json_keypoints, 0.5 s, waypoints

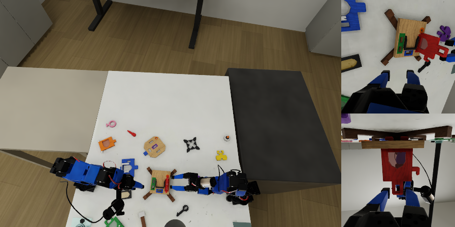R 2 -42 93, 3 100 -3, -100 4 1, 27. L -27 96 112, -7 -51 -86, 14 -86 50, 30. Camera -90 -19 824, 47 2 -88, 8 -100 2
{"right": {"points": [-2.7, -162.1, 96.0, 25.1, -43.0, 92.6, -22.0, -41.3, 93.1]}, "left": {"points": [-18.7, 157.1, 214.8, -23.4, 74.8, 124.2, -30.5, 117.6, 99.4]}}

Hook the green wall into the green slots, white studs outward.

{"right": {"points": [-4.5, -194.3, 154.8, 22.9, -81.8, 115.4, -24.3, -80.0, 116.0]}, "left": {"points": [-96.8, 128.4, 191.8, -99.3, 79.2, 79.6, -124.8, 122.2, 72.6]}}
